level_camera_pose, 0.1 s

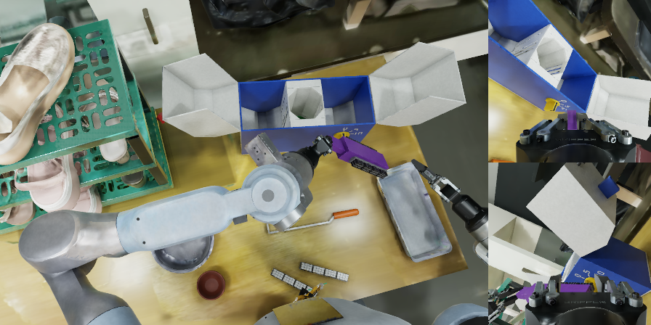R 404 965 273, -68 3 73, 32 91 27, 50. L 180 878 300, 47 69 55, 61 -70 36, 14. Camera 1178, 0 96 27, 100 0 0
R601741318432503573532591527050 L545719325547569555561430536014

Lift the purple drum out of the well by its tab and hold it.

R599742316428504569536588533050 L545724320549569553555428544000
